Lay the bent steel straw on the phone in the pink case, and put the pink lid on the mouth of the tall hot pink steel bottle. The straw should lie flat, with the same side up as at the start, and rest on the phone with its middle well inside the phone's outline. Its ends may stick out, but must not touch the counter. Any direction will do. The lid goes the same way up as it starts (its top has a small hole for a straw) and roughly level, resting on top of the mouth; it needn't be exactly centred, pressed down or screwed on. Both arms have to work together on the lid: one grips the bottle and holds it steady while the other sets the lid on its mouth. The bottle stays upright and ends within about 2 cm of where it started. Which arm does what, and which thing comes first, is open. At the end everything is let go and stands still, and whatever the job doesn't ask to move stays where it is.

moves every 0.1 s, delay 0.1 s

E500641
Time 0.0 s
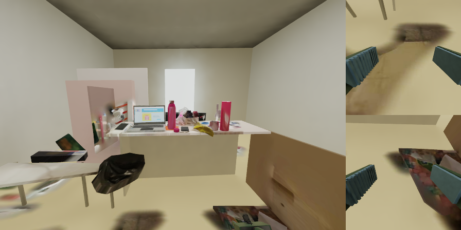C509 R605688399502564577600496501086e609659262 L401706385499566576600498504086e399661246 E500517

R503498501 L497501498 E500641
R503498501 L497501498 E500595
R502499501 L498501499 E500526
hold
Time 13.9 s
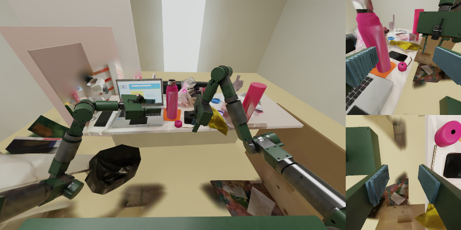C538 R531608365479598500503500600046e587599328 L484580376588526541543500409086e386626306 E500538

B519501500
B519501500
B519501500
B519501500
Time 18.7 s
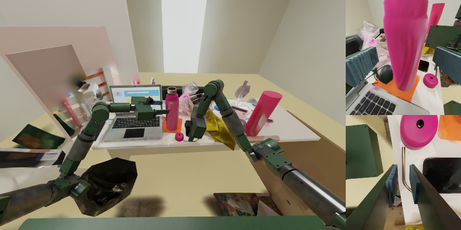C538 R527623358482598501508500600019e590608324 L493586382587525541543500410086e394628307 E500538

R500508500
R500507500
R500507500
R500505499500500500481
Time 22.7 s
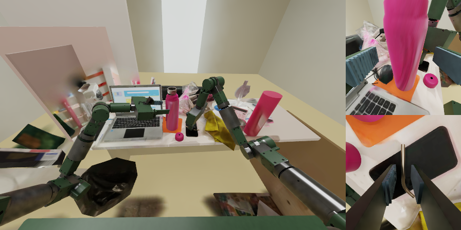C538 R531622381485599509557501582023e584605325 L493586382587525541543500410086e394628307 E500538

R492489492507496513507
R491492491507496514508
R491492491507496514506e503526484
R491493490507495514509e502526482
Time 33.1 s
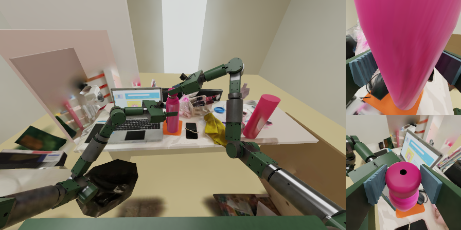C538 R501566387418550528533501594049e567600323 L505594387587525542543500410074e403630306 E500538

R500504500
R500504500
R500505500
R500505500
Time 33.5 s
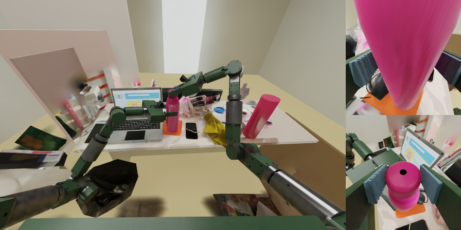C538 R501568387418550528533501594049e567601322 L505594387587525542543500410074e403630306 E500538

R500504500
R500504500
R500504500
R500504500
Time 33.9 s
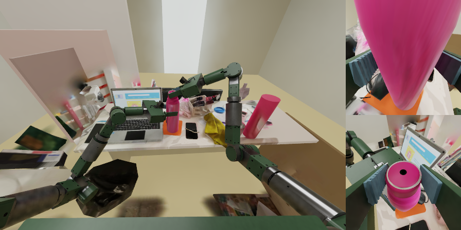C538 R501569387418549529533500594049e567603321 L505594387587525542543500410074e403630306 E500538

R500504500
R500500500
R500500500
hold
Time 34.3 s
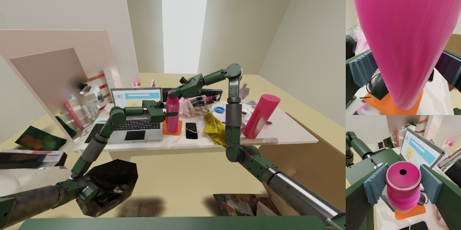C538 R501569388417548529533500594049e567603321 L505594387587525542543500410074e403630306 E500538

hold
R500501500500500500523
R500501500500500500523
R500501500500500500516
hold
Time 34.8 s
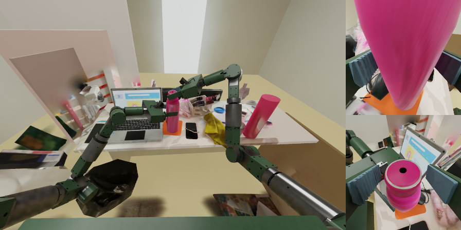C538 R501570388418549529533500594072e567603321 L505594387587525542543500410074e403630306 E500538

hold
hold
L500500500500500500514
L500500500500500500513
L500500500500500500508
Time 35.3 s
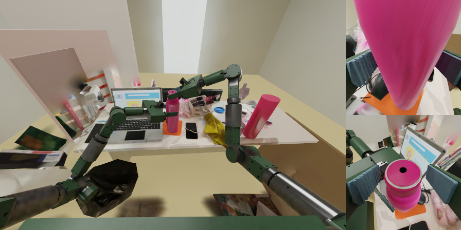C538 R501570388418549529533500594072e567604321 L505595387587525542543500410087e402630306 E500538

hold
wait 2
R508494497 L492493496
R515488495 L484487492
R524481492 L474479488
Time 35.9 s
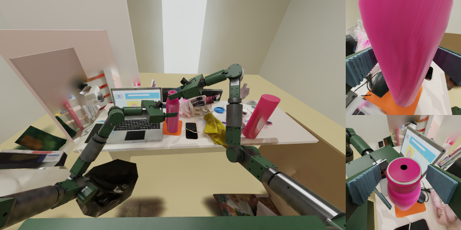C538 R504569386418549528533500594072e569602322 L502592386587525542543500410086e399629306 E500538

R531476489 L466473484
R534474489 L464471484
R535473489 L463471484
R520484494 L479484491
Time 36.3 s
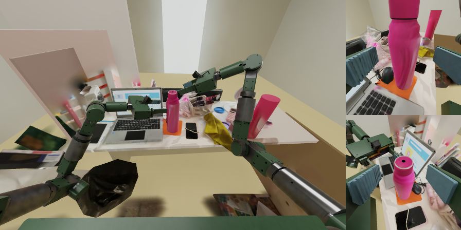C538 R518558381418549528533500594072e574598325 L487580379587525542543500410086e391627307 E500538

R505495499 L495496498
hold
hold
hold
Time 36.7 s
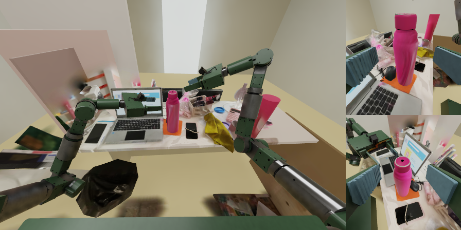C538 R520556381418549529533500594072e576596327 L484578378587524542544500410086e388626307 E500538

hold
hold
hold
hold
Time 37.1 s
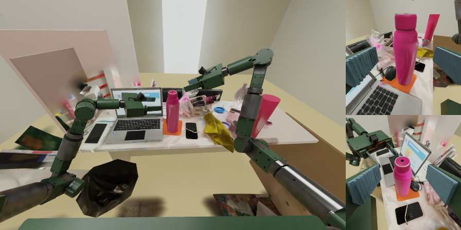C538 R520556381418549529533500594072e576596327 L484578378587524542544500410086e388626307 E500538

hold
hold
hold
hold
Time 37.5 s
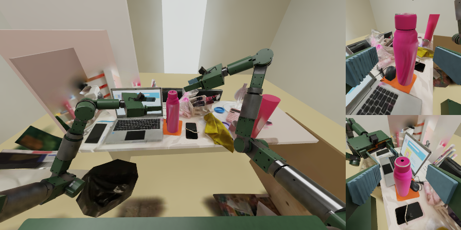C538 R520556381418549529533500594072e576596327 L484578378587524542544500410086e388626307 E500538

hold
hold
hold
hold
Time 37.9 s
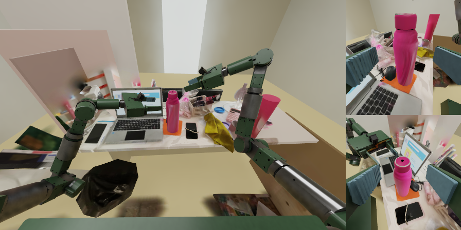C538 R520556381418549529533500594072e576596327 L484578378587524542544500410086e388626307 E500538

done
